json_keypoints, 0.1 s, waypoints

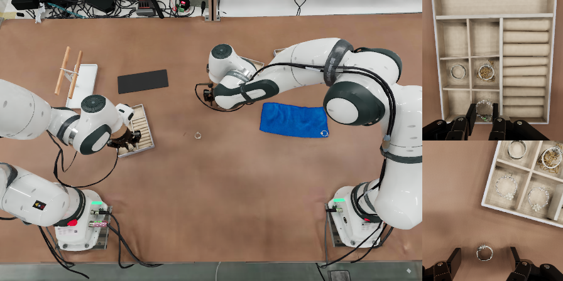R 454 -20 9, -1 0 -100, -9 -100 0, 68. L 247 361 39, -2 0 -100, 30 -96 0, 26. Camera -113 14 1035, 35 1 -93, -1 -100 -1
{"right": {"points": [454.9, -19.8, 129.5, 457.9, 24.4, 9.5, 450.4, -63.5, 9.4]}, "left": {"points": [248.8, 360.9, 158.9, 253.8, 338.5, 38.9, 240.1, 382.6, 39.0]}}

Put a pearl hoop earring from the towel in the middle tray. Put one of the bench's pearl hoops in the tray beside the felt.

{"right": {"points": [455.1, -17.9, 131.5, 458.1, 25.4, 11.3, 450.2, -62.2, 11.7]}, "left": {"points": [249.1, 360.9, 159.5, 250.2, 350.8, 39.5, 244.3, 370.1, 39.5]}}
